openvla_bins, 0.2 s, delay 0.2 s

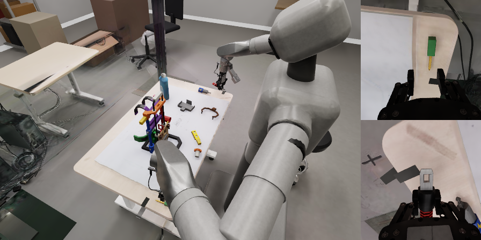R 290 -235 1406, 2 72 70, -77 45 -45, 22. L -58 298 798, -2 67 74, -32 69 -64, 33. Camera 844, 0 -72 -69

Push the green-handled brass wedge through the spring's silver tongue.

128 128 128 128 128 128 0 128 132 129 124 128 128 122
